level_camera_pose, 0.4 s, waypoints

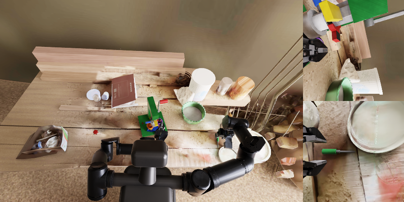R 571 1223 485, 2 100 9, -99 0 16, 42. L 103 1146 554, 16 14 98, 96 21 -19, 0. Camera 1276, 2 83 56, 100 -2 0
R643806371502600509401500516042 L526787388516514598596521481000

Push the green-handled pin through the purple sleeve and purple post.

R643814372502600509401500516041 L526787389516514598596521482000
